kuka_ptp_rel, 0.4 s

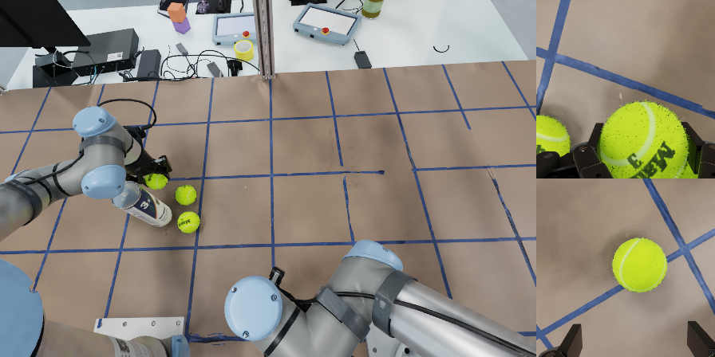R joints 139 -93 129 -126 -91 170, 166 14 110, 0 0 -100, -86 50 0, 87. L joints -76 -105 -116 -48 90 -7, 524 368 59, 0 0 -100, 36 -93 0, 64. Camera 183 -28 784, 41 4 -91, -2 -100 -6

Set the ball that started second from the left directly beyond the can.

R: PTP_REL {A1 -0.05, A2 0.58, A3 1.92, A4 -2.44, A5 -0.02, A6 0.01}
R: GRIP(87.6)
L: PTP_REL {A1 0.00, A2 -0.92, A3 -0.33, A4 1.25, A5 -0.01, A6 -0.02}
L: GRIP(24.1)
